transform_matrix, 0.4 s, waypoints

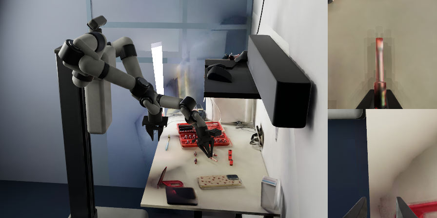R 302 -285 154, 0 17 -99, 100 -1 0, 22. L 534 -166 27, 33 -39 -86, -75 -66 1, 9. Camera 489 -1752 825, -10 93 -34, 99 10 0
right matrix: 0.005 1.000 -0.001 0.302 0.986 -0.005 0.165 -0.285 0.165 -0.002 -0.986 0.154; gripper: 0.022
left matrix: 0.570 -0.751 0.333 0.534 -0.642 -0.660 -0.390 -0.166 0.513 0.009 -0.858 0.027; gripper: 0.009

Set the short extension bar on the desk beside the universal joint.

right matrix: 0.005 1.000 0.000 0.302 0.986 -0.004 0.165 -0.285 0.165 -0.001 -0.986 0.154; gripper: 0.023
left matrix: 0.549 -0.769 0.329 0.538 -0.653 -0.640 -0.406 -0.177 0.522 0.008 -0.853 0.024; gripper: 0.000
